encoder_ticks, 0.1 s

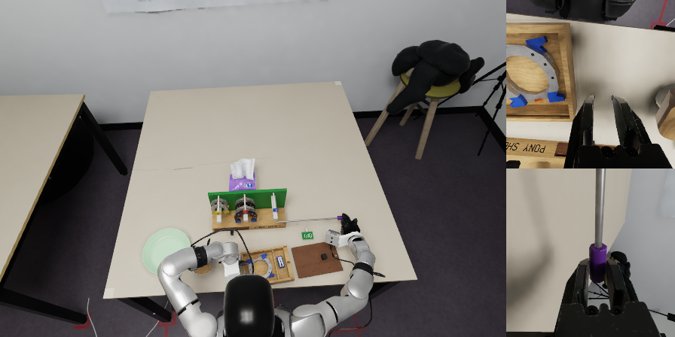R joints -41 -67 39 55 -14 -31 2, 384 -375 93, 93 0 -38, 38 0 93, 15. L joints -102 53 -99 -15 0 -13 -70, 228 68 63, 1 0 -100, -10 99 0, 19. Camera -88 2 1150, 57 -3 -82, -7 -100 -1
1578,1286,2488,2676,1888,1690,2068,15,883,2654,917,1874,2046,1898,1253,19

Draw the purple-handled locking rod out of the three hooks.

1551,1333,2514,2549,1890,1873,2201,0,883,2654,917,1874,2046,1898,1253,19
